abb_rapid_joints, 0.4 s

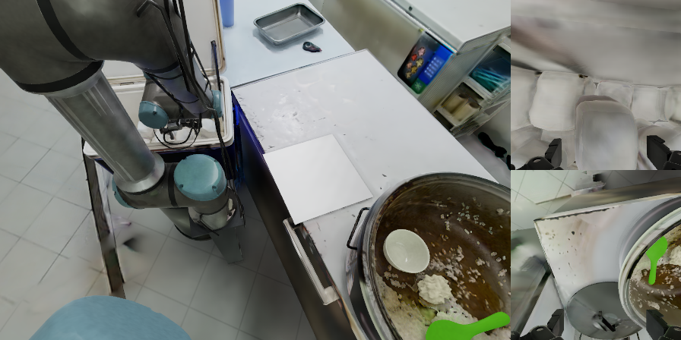R joints 46 -126 109 -96 -71 -41, 378 -370 684, 48 -2 -88, 1 100 -2, 88. L joints 168 -86 149 -153 -90 -10, -62 628 231, 1 -1 -100, -100 5 -1, 88. Camera 62 2 1009, 12 47 -88, 97 -24 0
T_ROB_R: MoveAbsJ [45.9,-125.8,109.3,-95.6,-71.3,-40.6], vmax, fine, tool0;
T_ROB_R: g_MoveTo 87.6;
T_ROB_L: MoveAbsJ [167.7,-86.4,149.4,-152.7,-90.4,-9.8], vmax, fine, tool0;
T_ROB_L: g_MoveTo 87.6;

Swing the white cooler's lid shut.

T_ROB_L: MoveAbsJ [161.0,-94.0,141.0,-136.8,-90.4,-16.5], vmax, fine, tool0;
